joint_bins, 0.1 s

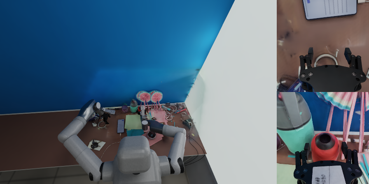R joints 63 30 -95 -90 83 -7 -57, 601 -80 86, 94 7 -34, 7 -100 0, 69. L joints -110 45 128 -71 -41 5 -71, 481 270 122, -4 -30 -95, -99 11 0, 69. Camera -114 -8 1189, 67 -4 -74, -7 -100 -1

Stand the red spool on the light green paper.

128 127 128 130 128 128 129 255 128 128 128 128 128 128 128 255
